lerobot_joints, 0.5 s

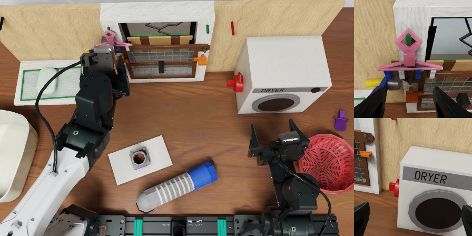R joints 0 0 1 -4 -6 -6, 242 -232 195, 99 10 -6, 11 -99 11, 91. L joints -19 68 45 4 -20 -7, 386 169 274, 96 1 -30, 1 -100 1, 48. Camera 13 8 914, 33 0 -94, 0 -100 0
{"right_j1.pos": 0.2, "right_j2.pos": 0.4, "right_j3.pos": 1.2, "right_j4.pos": -3.9, "right_j5.pos": -6.3, "right_j6.pos": -6.4, "right_grip.pos": 100, "left_j1.pos": -19.3, "left_j2.pos": 68.3, "left_j3.pos": 45.3, "left_j4.pos": 4.4, "left_j5.pos": -19.6, "left_j6.pos": -7.1, "left_grip.pos": 53}

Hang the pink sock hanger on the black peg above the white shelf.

{"right_j1.pos": 0.2, "right_j2.pos": 0.4, "right_j3.pos": 1.2, "right_j4.pos": -3.9, "right_j5.pos": -6.3, "right_j6.pos": -6.4, "right_grip.pos": 100, "left_j1.pos": -18.0, "left_j2.pos": 72.4, "left_j3.pos": 48.9, "left_j4.pos": 7.1, "left_j5.pos": -18.9, "left_j6.pos": -5.6, "left_grip.pos": 53}
